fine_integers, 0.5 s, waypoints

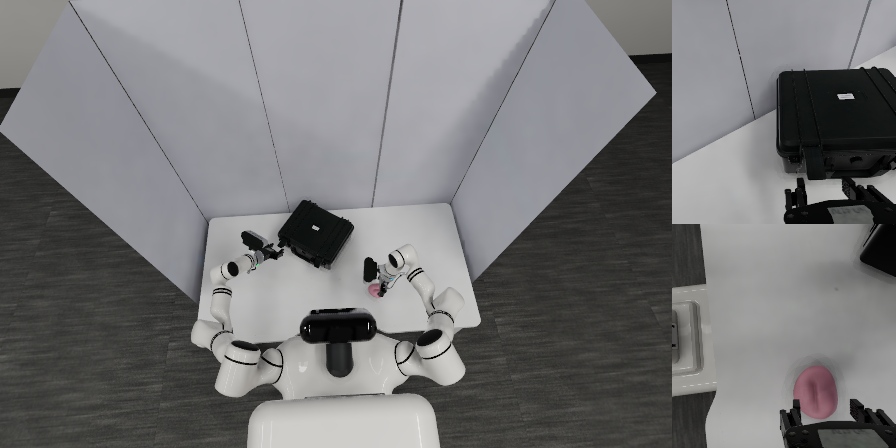R 352 -191 80, 4 10 -99, 99 -12 3, 61. L 507 234 154, 57 -38 -73, -54 -84 1, 47. Camera -132 10 1512, 48 -2 -88, -5 -100 0
35161,-19124,8008,-23076,-20507,-1503,6140,50737,23414,15355,26204,-7700,10403,4728

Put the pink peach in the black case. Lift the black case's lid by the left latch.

35364,-16890,4445,-22734,-20943,-1586,6140,53456,22115,12915,26127,-7841,10539,4716
